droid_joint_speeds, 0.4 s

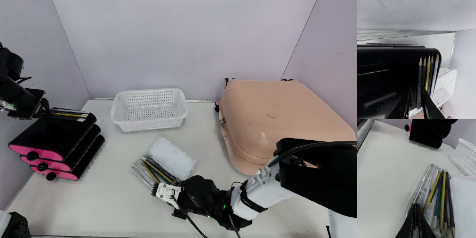R joints 71 121 45 47 5 -18, 171 52 26, 37 80 -48, 92 -24 31, 0. L joints 13 91 84 -62 4 -72, 355 476 214, 38 2 -92, 92 -9 38, 14. Camera -88 6 601, 75 0 -66, 2 -100 2

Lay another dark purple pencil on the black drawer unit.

[0.00, 0.00, 0.00, 0.00, 0.00, 0.00, 1.00, -0.87, -0.11, 0.22, -0.39, -0.34, -0.57, 0.86]
